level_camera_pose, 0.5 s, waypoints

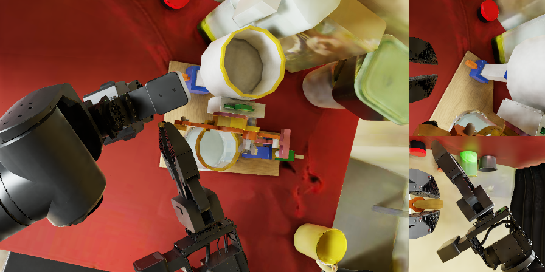R 200 664 19, -39 -9 92, 2 -100 -9, 20. L 191 777 74, 53 82 23, 40 0 -92, 15. Camera 868, 37 93 1, 93 -37 0
R550666255461491592502400491020 L548694268553582523540500408015

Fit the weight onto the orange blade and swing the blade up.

R550666255461491592502400492000 L548694269553582523540500408015
